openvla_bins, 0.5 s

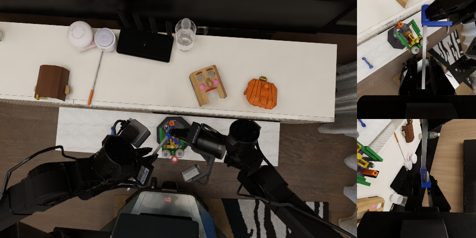R -10 34 561, -88 -29 37, -27 -32 -91, 11. L -65 88 555, 53 -14 84, 76 51 -40, 21. Camera 870, -1 -5 -100

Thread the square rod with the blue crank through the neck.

128 128 128 128 128 128 0 128 129 128 129 128 126 0
